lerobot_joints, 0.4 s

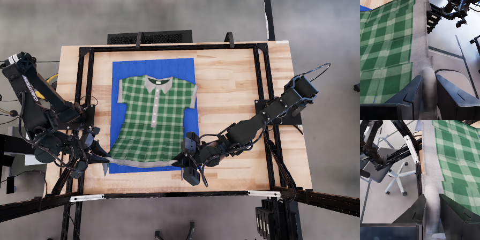R joints 34 99 84 -18 17 45, -239 -6 265, -20 83 -53, 87 -9 -48, 12. L joints -60 58 52 -31 -32 -55, -221 234 263, -34 -79 -51, -88 7 47, 12. Camera -273 -29 1014, 24 0 -97, -2 -100 -1
{"right_j1.pos": 33.9, "right_j2.pos": 99.4, "right_j3.pos": 84.0, "right_j4.pos": -17.6, "right_j5.pos": 16.7, "right_j6.pos": 44.7, "right_grip.pos": 15, "left_j1.pos": -60.1, "left_j2.pos": 58.5, "left_j3.pos": 52.1, "left_j4.pos": -30.6, "left_j5.pos": -31.8, "left_j6.pos": -54.6, "left_grip.pos": 15}

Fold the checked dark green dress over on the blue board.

{"right_j1.pos": 23.7, "right_j2.pos": 89.7, "right_j3.pos": 91.7, "right_j4.pos": -22.1, "right_j5.pos": -5.0, "right_j6.pos": 59.8, "right_grip.pos": 0, "left_j1.pos": -47.4, "left_j2.pos": 53.9, "left_j3.pos": 68.7, "left_j4.pos": -35.2, "left_j5.pos": -15.2, "left_j6.pos": -66.1, "left_grip.pos": 0}
